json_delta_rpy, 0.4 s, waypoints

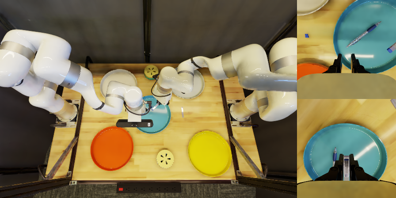R 38 -33 110, -6 7 -100, -70 -72 0, 10. L -30 101 110, 3 1 -100, 0 -100 -1, 19. Camera -306 39 1015, 37 -1 -93, 0 -100 0

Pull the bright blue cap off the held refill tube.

{"right": {"position": {"x": 12.2, "y": 14.0, "z": 16.8}, "rotation": {"roll": -0.1, "pitch": 0.2, "yaw": 35.8}, "grip": 0.05}, "left": {"position": {"x": -12.8, "y": -49.5, "z": 10.7}, "rotation": {"roll": -0.1, "pitch": 0.0, "yaw": 0.0}}}
